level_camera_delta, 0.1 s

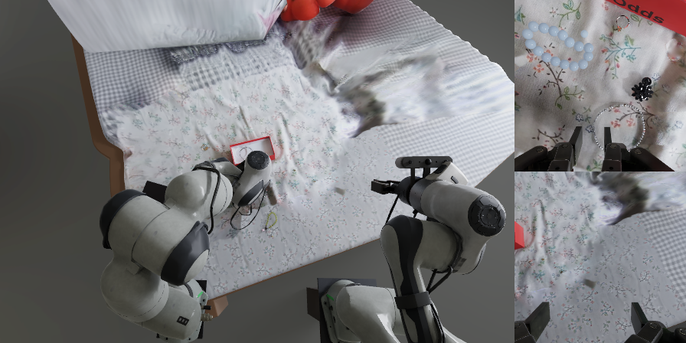R 406 797 262, 1 88 47, 100 -2 2, 88. L 9 1148 321, -1 100 -2, 78 2 63, 27. Camera 1190, 2 94 35, 100 -2 0

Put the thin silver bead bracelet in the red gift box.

L497509502500500501499
